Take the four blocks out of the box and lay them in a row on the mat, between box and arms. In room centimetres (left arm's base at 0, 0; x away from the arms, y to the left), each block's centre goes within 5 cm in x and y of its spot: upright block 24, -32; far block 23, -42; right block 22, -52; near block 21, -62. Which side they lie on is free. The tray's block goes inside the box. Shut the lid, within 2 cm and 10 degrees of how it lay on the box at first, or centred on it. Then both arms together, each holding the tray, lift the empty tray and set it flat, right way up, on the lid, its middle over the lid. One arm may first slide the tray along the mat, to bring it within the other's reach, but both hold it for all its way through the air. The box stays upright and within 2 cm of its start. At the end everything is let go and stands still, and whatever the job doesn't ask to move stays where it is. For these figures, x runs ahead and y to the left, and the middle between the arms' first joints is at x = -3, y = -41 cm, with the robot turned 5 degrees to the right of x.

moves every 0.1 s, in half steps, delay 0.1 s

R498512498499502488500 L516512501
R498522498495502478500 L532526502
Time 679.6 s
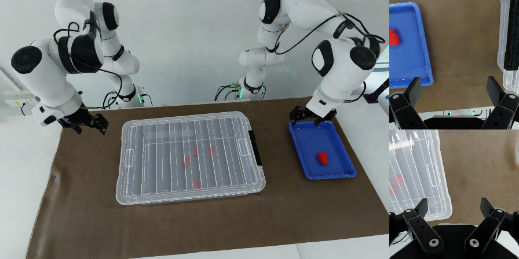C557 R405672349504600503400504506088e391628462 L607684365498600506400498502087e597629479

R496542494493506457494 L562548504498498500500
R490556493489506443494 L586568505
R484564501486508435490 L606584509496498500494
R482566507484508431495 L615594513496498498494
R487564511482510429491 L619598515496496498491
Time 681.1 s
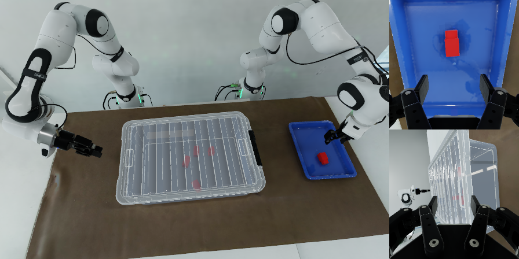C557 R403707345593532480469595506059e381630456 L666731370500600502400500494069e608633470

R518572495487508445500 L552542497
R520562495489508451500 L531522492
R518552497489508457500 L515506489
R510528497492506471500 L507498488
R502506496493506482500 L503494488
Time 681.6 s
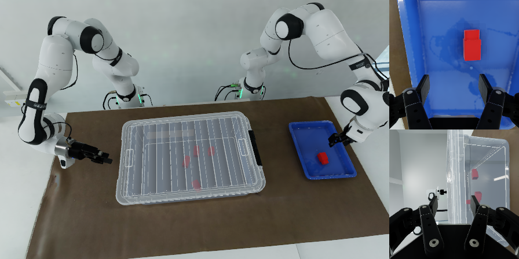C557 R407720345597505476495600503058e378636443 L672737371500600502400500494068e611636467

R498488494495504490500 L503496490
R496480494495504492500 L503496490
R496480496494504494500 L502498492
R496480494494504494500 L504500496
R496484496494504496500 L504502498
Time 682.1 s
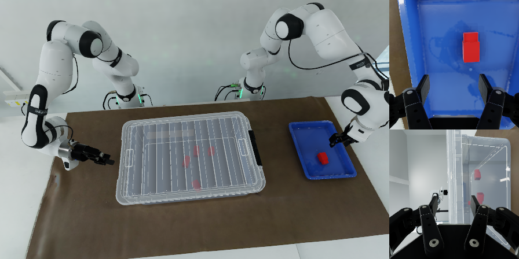C557 R407720345597502475499600502058e377638440 L672736370499600501400499494068e611636467

R498488500
R500494502
R502496502
R502498502
R502498504
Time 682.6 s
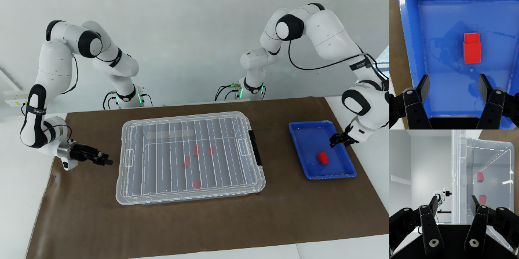C557 R407719344597500474500600500058e377637441 L673736370499600501400499494068e611636466

hold
hold
R502502504
R502502504
hold
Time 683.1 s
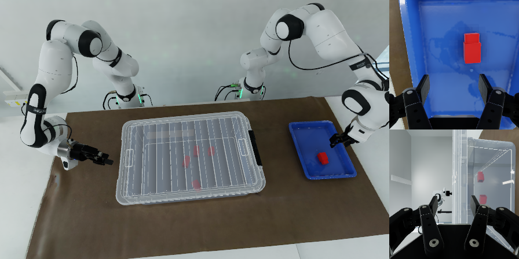C557 R407719344597500474500600500058e377637441 L673736370499600501400499494068e611636466

hold
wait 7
R516502499 L485514489
R532502500 L471528480
R548500503 L452550465
R558500504 L439572456
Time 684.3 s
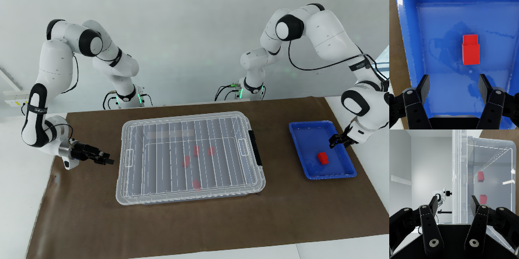C557 R409719345597500474500600500058e378637442 L671738368499600500400499496068e611637465

R558498506 L446584465
R552498505 L461588476
R544498505 L481580491
R540498504 L490570497
R526498504 L494558502
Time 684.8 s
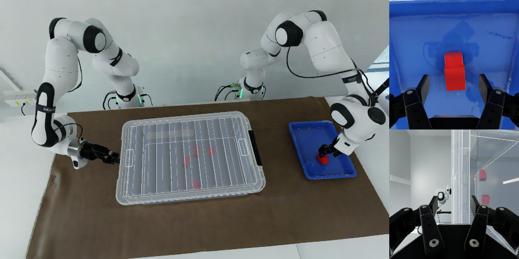C557 R419719345597500474500600500058e380635444 L665753363499600501400499496068e612640459

R516498501 L494550502
R508498500 L492532502
R504498498 L492520502
R504500498500500500460 L492508502498496500460
R504500498500500500460 L492504502498496500460
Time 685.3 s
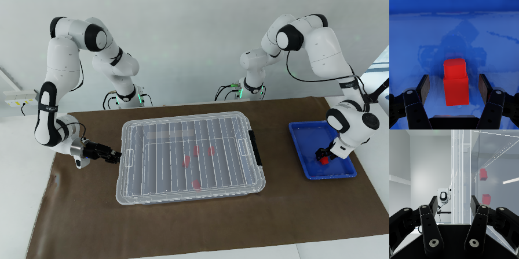C557 R420719346597500474500600500057e381635444 L665759363499600501400500496068e613642457

R504500498500500500460 L490504503498496500460
R504500498500500500460 L490504503500496500460
R504498498500498500474 L490502503500496500464
R504496498500498498482 L490502503500498500468
R504496498500498498482 L492502505500500500468
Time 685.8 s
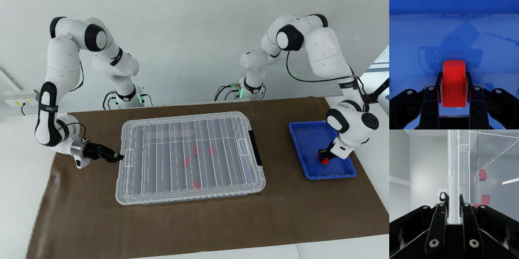C557 R420720346597501474499600500018e381635444 L665759362500600500400500494032e613641457

R504496498500498498483 L494502506500500500468
R504496498 L494502508
R502496498 L494502508
R502496500 L494502508
L496502508
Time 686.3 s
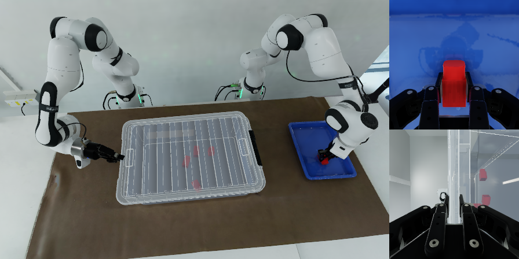C557 R421719346597500474500600500018e381635444 L664759362500600500400500494032e612641457

R488484497 L482482507
R474474496 L468462506
R450474495502498500490 L445428507
R424478495506500500490 L429394508
R396484496508500500490 L421368507
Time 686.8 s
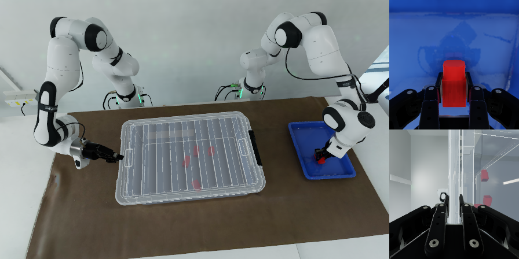C557 R419717344596500474500600499018e380635444 L656755362498600500400498493032e610639461

R380494501508498500490 L419358511
R366502500508496500490 L421358513502502494490
R358510495508494500490 L423362515502502494490
R354516493508494500490 L427368514502502492490
R352522491508492502490 L427370510500500492490
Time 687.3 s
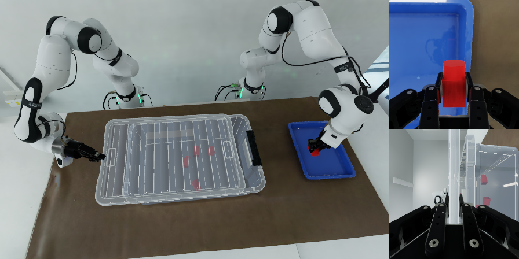C557 R398713343596499471501600499018e375637443 L638731363497600500400497494032e603632473

R352524491508492502490 L425372507500500492490
R350524493508492502490 L422374503500500494490
R350526493510492503490 L412386503502500494490
R350526495510492503490 L404396500502500494490
R352526497510490503490 L392418499500500492490
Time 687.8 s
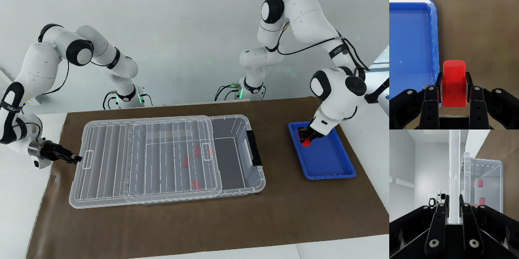C557 R374713340596498471502600499018e365644436 L618711365497600500400497494032e598629482

R352526497510490505490 L384434499500500492490
R352528499510490505490 L380452499500500492490
R352528499510490505490 L378464500500502494490
R352530501510490505490 L378472500500500494490
R352532501510490505490 L378476500500500494490
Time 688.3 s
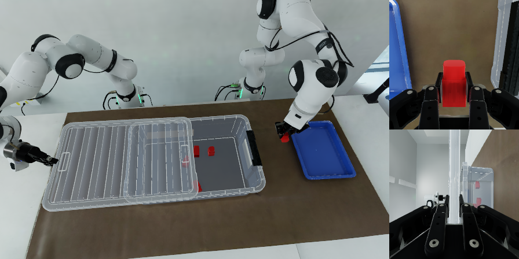C557 R350712338596498471502600499018e354655431 L590706366497600500400497494032e594628485

R352532501510490505490 L378478500
R354532499510492503490 L376478498
R368530496508492502490 L378478494
R380528495504494500490 L380478491
R396526494502494500490 L403480484
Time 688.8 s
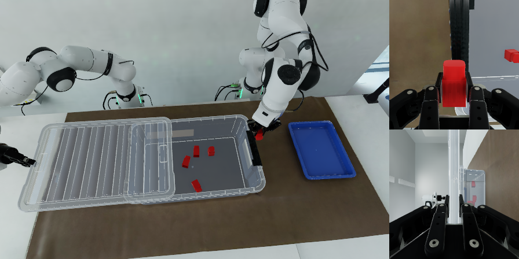C557 R327713337596500472500600500018e340669429 L563705369498600500400498494032e590628485

R410524494 L425482479
R436524498 L464486474
R458522501 L492486471
R476520505 L508486470
R486518505 L512484471
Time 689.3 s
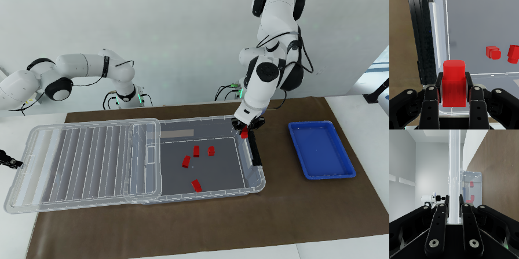C557 R317714336597500474500600498018e332682429 L552705369498600500400498494032e589629484

R486516505 L514484473
R486516505 L514484473
R486516505 L510486475
R488512505 L505486478
R490506503 L499490486
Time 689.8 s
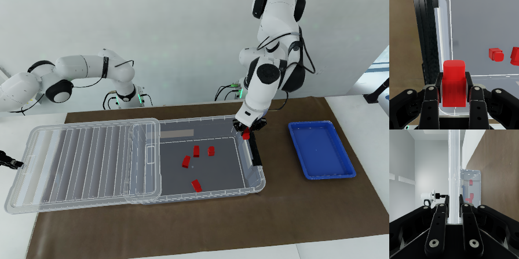C557 R316716336597500475500600500018e331685429 L554704367500600501400500494032e589629482

R496502502 L496492494
R502498498 L496496502
R506496496 L498498504
R506496496 L502500506
R506498498 L504500504
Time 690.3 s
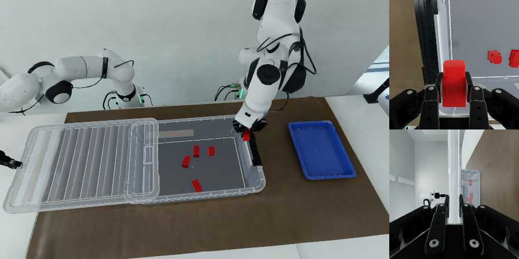C557 R315716337597500475500600500018e330687429 L553703366500600500400500494032e589629480

R506500498 L504500504
R506500498 L504500504
R506500498 L502500506
R506500498 L502500506
R506500498 L502500506
R504500498 L502500506
L502500506
L502498504
L502498504
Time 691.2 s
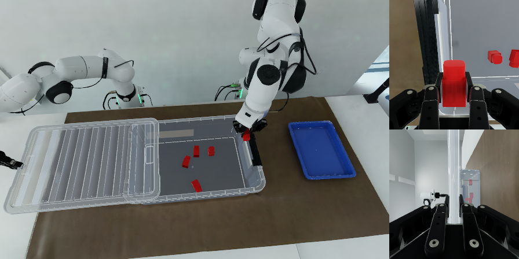C557 R316716336597500475500600501018e330687429 L554703366500600501400500494032e589629480

L502498504
hold
hold
hold
hold
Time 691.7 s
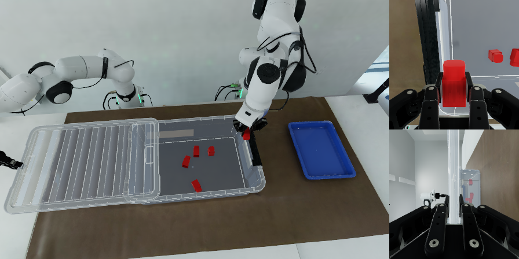C557 R316717336597500475500600501018e330687429 L554703367500600500400500494032e589629481

L498500496
L498500496
L481502477
L463502458
L430506426
L402510394
L391540379
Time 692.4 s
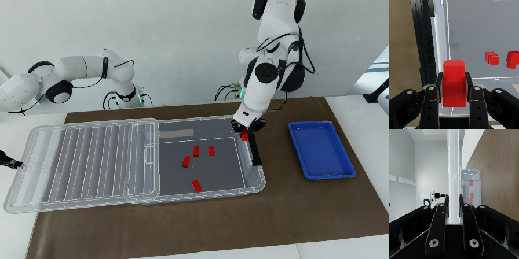C557 R316716336597500475500600501018e330686429 L549702362500600498400500494032e587631476

L392570375
L420614403508498500490
L448640429506498500490
L471654454
L486656473
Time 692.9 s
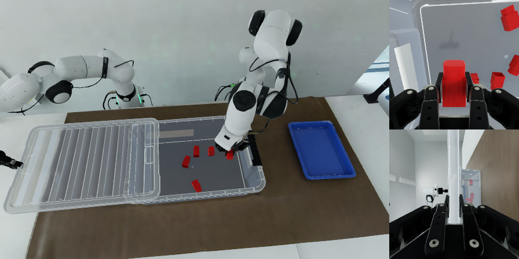C557 R316716336597500475500600501018e330686429 L535720347500600500400500495032e583639458

L493650488
L496646494
L500628496
L500614494
L500596492
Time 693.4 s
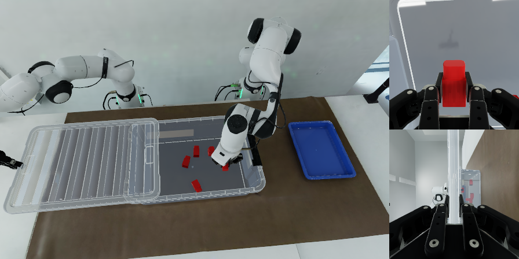C557 R316716336597500475500600501018e330686429 L534746347499600500400499495032e582644452

L499584490
L499568490
L497556490
L497540490
L497526490
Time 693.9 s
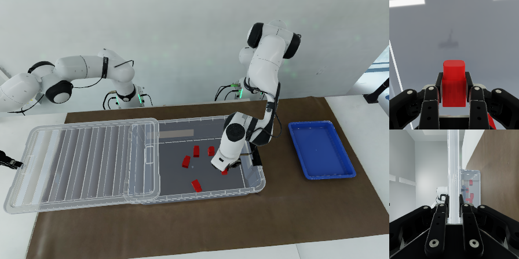C557 R316716336597500475500600501018e330686429 L535756347499600500400499495032e582646449

L497518490500496498522
L497516490500496498522
L497516490500496498522
L497514490500498498516
L495512490
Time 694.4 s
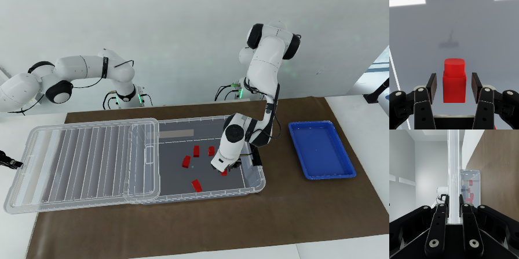C557 R316716336597500475500600501018e330686429 L535758347500600500400500494054e582647448

L497506490
L497500492
L498498494
hold
L502496502
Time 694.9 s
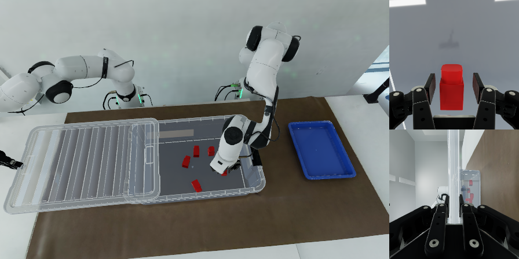C557 R316716336597500475500600501018e331686429 L534759345500600499400500494054e581648446

L502498504
L502498506
L502476506
L502454506
L502414504
L502380506
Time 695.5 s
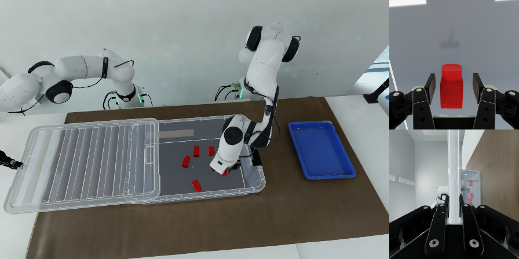C557 R316716336597500475500600501018e331686429 L534755344501600500400501494054e581647448

L494364530
L485360551
L468400592
L456438626504498506500
L451476651504496506500
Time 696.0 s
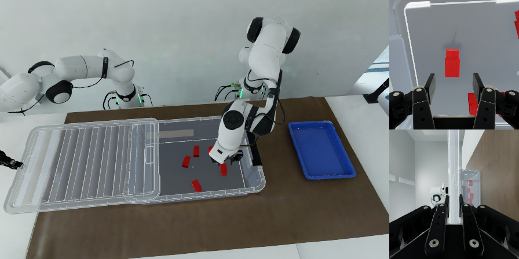C557 R316716336597500475500600500018e331686429 L531734349502600499400502494054e581641456

L454496665504496506500
L458500664502496506500
L462498658500496506500
L474496633500496506500
L481496609500496506500
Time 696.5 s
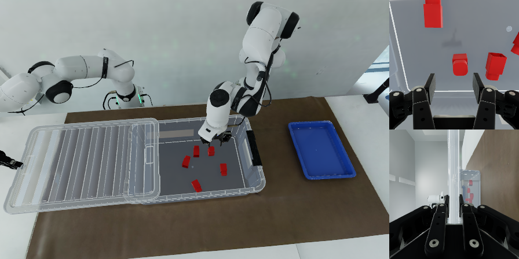C557 R316716336597500475500600500018e331686429 L521734374503600501400503493054e581634469

L493496574498496506500
L499498546500496508500
L500500530500496508500
L501500522500498508500
L499500520500498508500
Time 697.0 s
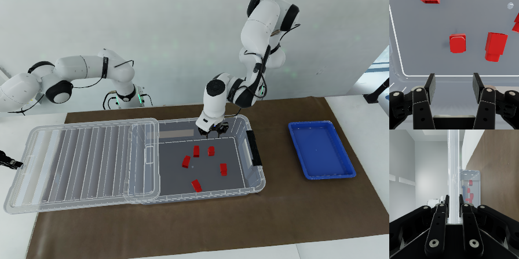C557 R316716336597500475500600500018e331686429 L521733381503600500400503492054e582631477

L499500520500498508500
L503498518
L505496514
L505496508
L502496504
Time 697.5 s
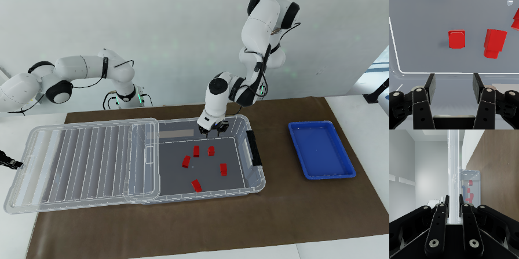C557 R316716336597500475500600500018e331686429 L521733383500600500400500490054e583630479

hold
L496502498
L496504496
L496504496
L496504496
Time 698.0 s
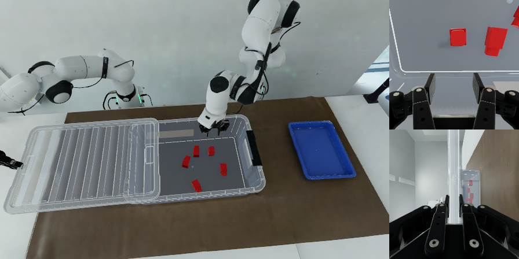C557 R316716336597500475500600501018e331686429 L521733384500600500400500491054e583630480

L496504496
L496504496
L496504496
L496504496
L496504496
L496502496
L496502496
L496500496
L498498496
L498496498
hold
